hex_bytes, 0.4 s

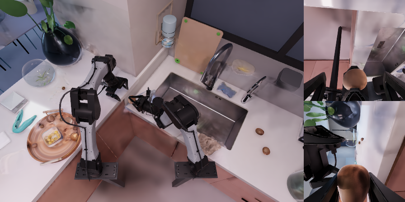R -109 878 504, -88 7 47, 8 100 1, 41. L -162 855 528, 37 92 -14, 47 -6 88, 81. Camera 968, 1 87 49, 100 -1 0

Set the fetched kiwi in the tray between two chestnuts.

7FA80A83B8087F880CA2F79E8038787F17E880A2AB
